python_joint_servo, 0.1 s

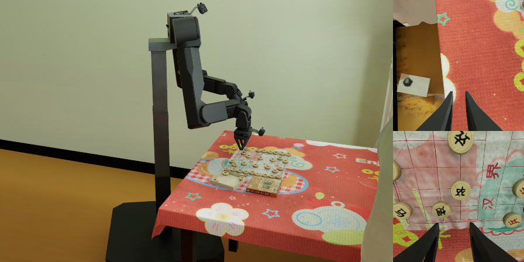R joints -7 22 44 -95 -35 -70 74, 388 -185 51, -1 0 -100, -48 -88 1, 37. L joints 7 -27 -44 99 25 10 -51, 472 104 111, 47 -31 -83, -54 -84 0, 16. Torso joints 0. Base. Camera -43 -1969 797, 11 93 -34, 99 -11 0
right.servo_j([-0.114, 0.379, 0.767, -1.651, -0.615, -1.229, 1.300])
right.gripper.move(0.037)
left.servo_j([0.130, -0.468, -0.761, 1.722, 0.444, 0.171, -0.895])
left.gripper.move(0.016)
torso.move(0.000)
base.move(0.000, 0.000, 0.000)

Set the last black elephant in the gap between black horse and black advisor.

right.servo_j([-0.037, 0.518, 0.740, -1.733, -0.682, -1.024, 1.255])
right.gripper.move(0.024)
